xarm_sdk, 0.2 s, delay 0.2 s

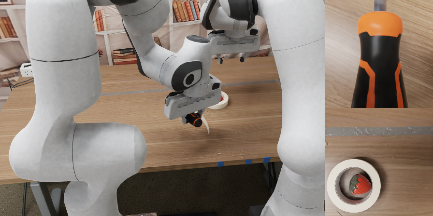R 613 -260 198, -1 0 -100, 0 -100 0, 77. L 350 -51 131, 0 2 -100, 38 -92 -2, 38. Camera -449 139 773, 80 -9 -59, -12 -99 -1
right.set_servo_cartesian([613.2, -260.4, 197.8, 179.9, 0.4, 0.0])
right.set_gripper_position(839)
left.set_servo_cartesian([350.5, -51.4, 131.4, -179.1, -0.2, 22.4])
left.set_gripper_position(419)

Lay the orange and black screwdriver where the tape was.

right.set_servo_cartesian([613.1, -260.4, 197.7, 179.9, 0.4, 0.0])
right.set_gripper_position(848)
left.set_servo_cartesian([324.8, -100.2, 96.6, -179.9, 0.0, 6.8])
left.set_gripper_position(360)
